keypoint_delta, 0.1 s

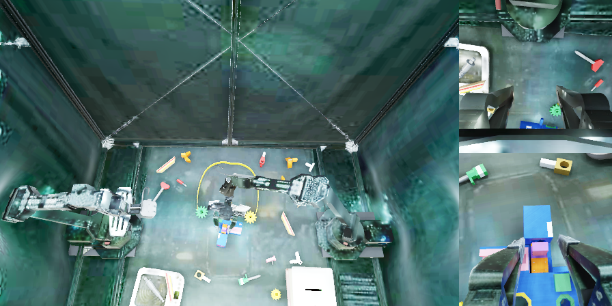R 0 1158 236, -16 61 -77, -98 -2 19, 33. L -314 958 229, 8 100 1, -1 -1 100, 52. Camera 1231, 2 90 44, 100 -2 0

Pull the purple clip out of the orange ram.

R500500500496500501505500499 L500500500
